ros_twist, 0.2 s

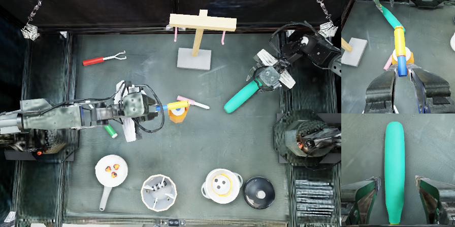R 190 -284 75, -33 39 -86, 75 66 2, 51. L 79 43 241, 17 -77 -61, -98 -20 -1, 13. Camera -3 -5 843, 11 3 -99, 1 -100 -3

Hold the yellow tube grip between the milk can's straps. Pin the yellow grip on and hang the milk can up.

right_twist: {linear: {x: 0.001, y: 0.007, z: 0.005}, angular: {x: 0.01, y: 0.00, z: 0.01}}
right_gripper: {position: 0.052}
left_twist: {linear: {x: 0.082, y: 0.012, z: 0.001}, angular: {x: 0.00, y: -0.01, z: -0.16}}
left_gripper: {position: 0.000}
